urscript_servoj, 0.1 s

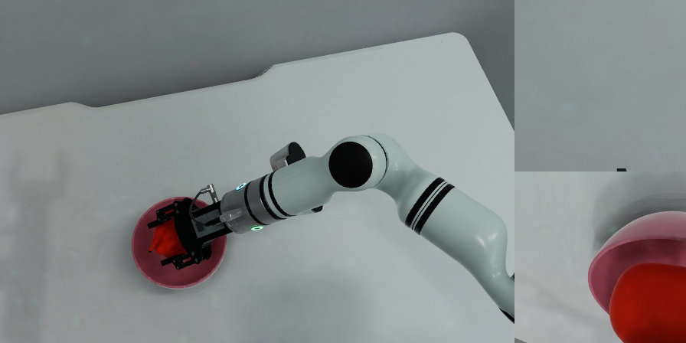R joints 42 117 -109 -59 75 54 88, 361 88 119, 12 74 -66, -93 -14 -33, 49. L joints -14 -119 78 31 11 62 -33, 508 302 259, 96 -15 22, -19 -97 17, 62. Camera 116 13 811, 42 -10 -90, -24 -97 0
servoj([0.7276, 2.0455, -1.8951, -1.0280, 1.3006, 0.9375, 1.5427]) # right
rq_move(53) # right
servoj([-0.2441, -2.0685, 1.3599, 0.5404, 0.1871, 1.0855, -0.5822]) # left
rq_move(0) # left

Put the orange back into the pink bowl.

servoj([0.7289, 2.0689, -1.8912, -0.9498, 1.3327, 0.9063, 1.4752]) # right
rq_move(94) # right
